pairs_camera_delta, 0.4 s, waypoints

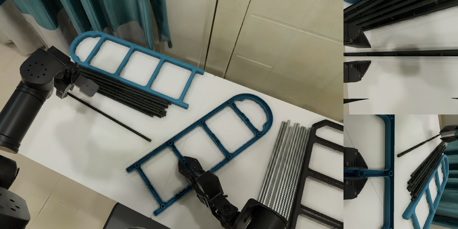R 44 169 872, -48 -41 77, 82 -53 22, 16. L -406 -93 956, -35 17 92, -50 80 -33, 25. Camera 888, 0 -39 -92

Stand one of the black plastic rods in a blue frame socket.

R: position x=+0 y=+0 z=+0 grip=-15 | L: position x=+2 y=+11 z=+27 rotation rx=+0.0 ry=+0.1 rz=+0.1 grip=-5
